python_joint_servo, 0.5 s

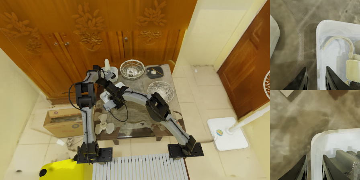R joints 51 143 119 -45 -6 -76, 338 173 26, 14 34 -93, 75 57 33, 23. L joints 1 143 114 -52 38 45, 508 186 28, 14 -62 -77, -76 -57 32, 27. Camera -165 45 957, 56 -3 -83, -5 -100 0
right.servo_j([0.895, 2.494, 2.075, -0.783, -0.103, -1.331])
right.gripper.move(0.023)
left.servo_j([0.018, 2.494, 1.989, -0.908, 0.666, 0.788])
left.gripper.move(0.027)

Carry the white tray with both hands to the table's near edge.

right.servo_j([0.887, 2.500, 2.073, -0.788, -0.103, -1.338])
left.servo_j([0.017, 2.496, 1.980, -0.912, 0.665, 0.791])
left.gripper.move(0.028)
